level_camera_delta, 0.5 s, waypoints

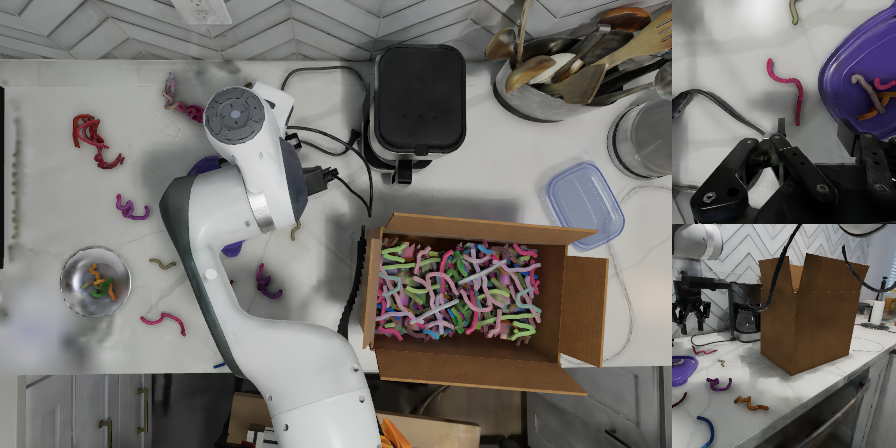R -108 875 141, 0 100 1, -94 0 -34, 55. Camera 967, 3 100 3, 100 -3 0

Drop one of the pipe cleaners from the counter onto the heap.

R507576489500499500475
